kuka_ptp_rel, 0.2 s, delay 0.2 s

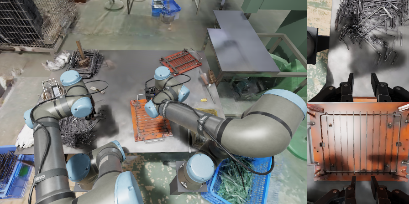R joints -47 -84 -125 -61 88 -57, 386 -107 125, 3 0 -100, 98 17 2, 31. L joints -62 -54 -133 -84 89 -72, 275 271 194, 1 0 -100, 99 16 1, 36. Camera -166 -45 980, 57 -2 -82, 0 -100 2

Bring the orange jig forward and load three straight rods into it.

R: PTP_REL {A1 0.09, A2 -0.14, A3 -0.13, A4 0.28, A5 0.04, A6 0.08}
R: GRIP(39.8)
L: GRIP(35.9)
